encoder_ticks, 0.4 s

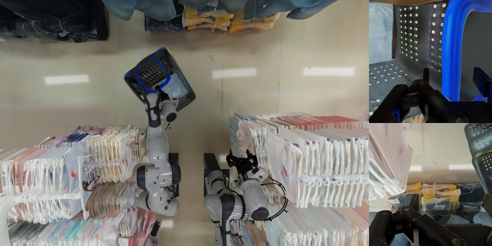R joints -5 -62 -6 -161 0 126 -11, 350 -252 995, 47 2 -88, -1 100 2, 87. L joints -16 41 22 -108 84 173 -34, 697 236 629, 53 34 -78, 62 48 62, 62. Camera 624 6 1901, -14 4 -99, 0 -100 -4
1989,1340,1979,218,2045,3486,1918,87,1866,2516,2294,821,3007,4018,1659,62

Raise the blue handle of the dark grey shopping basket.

1989,1340,1979,218,2045,3486,1918,88,1891,2586,2288,893,3000,4034,1659,62
